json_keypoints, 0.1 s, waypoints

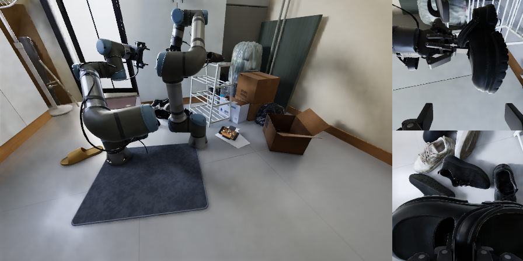R 351 -190 535, 2 25 -97, -18 -95 -25, 22. L 280 -15 588, 69 -68 -25, -9 26 -96, 88. Camera -847 3 700, 80 -25 -54, -30 -95 0
{"right": {"points": [349.0, -220.5, 650.8, 355.2, -170.6, 539.8, 347.5, -210.4, 529.4]}, "left": {"points": [197.4, 66.8, 618.0, 275.7, -0.3, 536.5, 285.0, -28.8, 639.8]}}

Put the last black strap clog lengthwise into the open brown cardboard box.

{"right": {"points": [349.2, -219.5, 650.8, 353.4, -180.2, 537.0, 349.7, -199.2, 532.1]}, "left": {"points": [190.9, 74.3, 631.1, 269.0, 6.9, 549.6, 278.1, -21.7, 652.4]}}
